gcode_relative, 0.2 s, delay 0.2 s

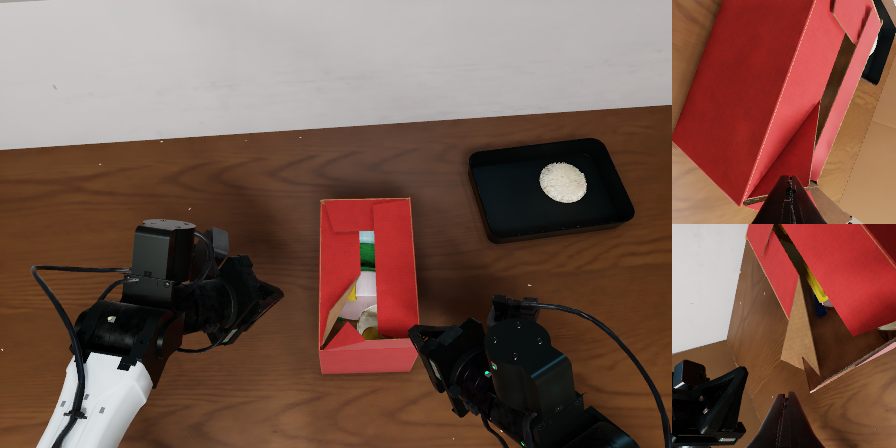R 250 -103 260, 68 47 -56, -46 -33 -83, 0. L 330 70 221, 33 -66 -67, 31 -60 74, 0. Camera 69 3 896, 47 -3 -88, -8 -100 -1

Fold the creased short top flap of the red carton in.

T1 G91 G1 X-8.7 Y6.9 Z-5.5 A0.1 B0.2 C-0.1 S0.0
T2 G91 G1 X-14.3 Y-1.2 Z0.5 A1.2 B0.5 C1.1 S0.0
